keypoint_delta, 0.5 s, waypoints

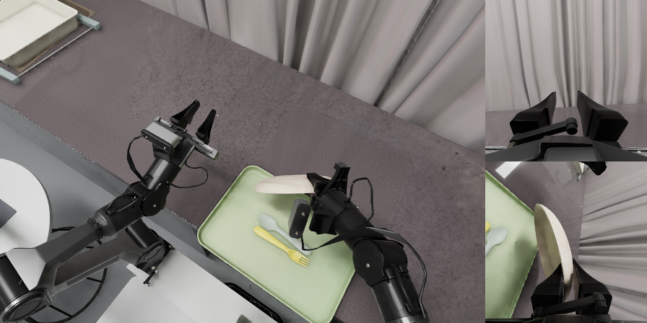R 148 607 269, -29 50 82, 14 -82 55, 11. L -85 555 410, 51 -22 83, 86 8 -51, 37. Camera 802, 0 89 46, 100 0 0

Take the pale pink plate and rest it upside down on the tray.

R472538449492469517482484499 L503510503512529495507528504
